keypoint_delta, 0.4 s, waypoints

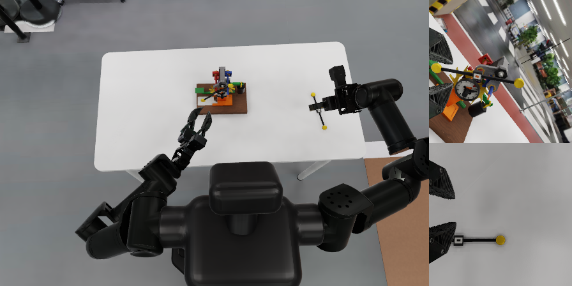R 423 1160 527, -20 93 30, 96 12 26, 33. L -48 1076 472, 36 22 91, 79 45 -42, 27. Camera 1250, -1 95 30, 100 1 0

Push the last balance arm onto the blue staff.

R530514505534516491545501487 L463489503532509474529515492
